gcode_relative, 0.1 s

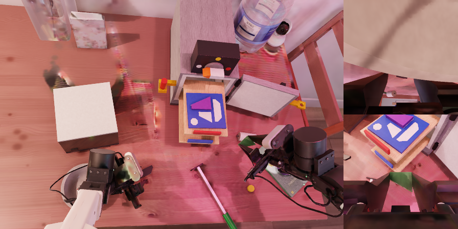R 348 -116 175, 55 44 -71, 63 -78 1, 35. L 305 159 14, 27 -63 -72, 91 42 -3, 40. Camera 147 201 847, 38 -16 -91, -6 -99 15

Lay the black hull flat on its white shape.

T1 G91 G1 X5.3 Y5.2 Z4.5 A0.1 B0.2 C-3.4 S24.7
T2 G91 G1 X0.2 Y-0.3 Z0.0 A0.0 B0.2 C0.0 S32.7
